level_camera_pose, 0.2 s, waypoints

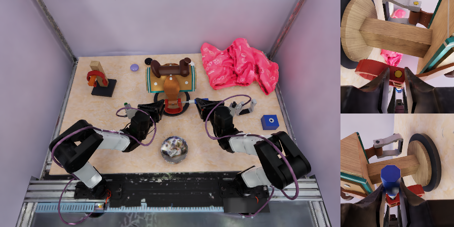R 107 817 515, -22 26 94, 5 97 -26, 22. L -65 825 512, 24 24 94, -3 -97 26, 22. Camera 951, -3 87 49, 100 3 0
R527704379478526594505597474022 L484706378524524594497403526022

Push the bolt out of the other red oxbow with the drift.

R525704379478526594505597475007 L484706378524525594498403526021
